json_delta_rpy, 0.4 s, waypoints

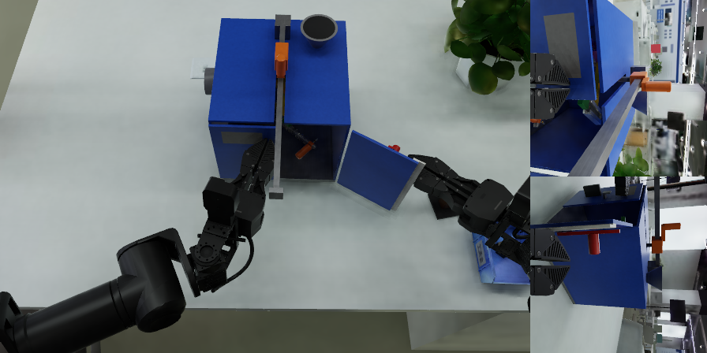R 567 -258 139, 68 71 -17, 72 -69 0, 5. L 580 18 173, 94 -29 -18, -30 -95 0, 4. Camera 159 4 871, 46 2 -89, 1 -100 -1

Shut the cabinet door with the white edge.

{"right": {"position": {"x": -20.8, "y": 9.3, "z": -2.8}, "rotation": {"roll": 0.0, "pitch": 0.4, "yaw": 1.3}, "grip": 0.03}, "left": {"position": {"x": -38.2, "y": 16.2, "z": 8.9}, "rotation": {"roll": -0.2, "pitch": -0.1, "yaw": 0.1}}}
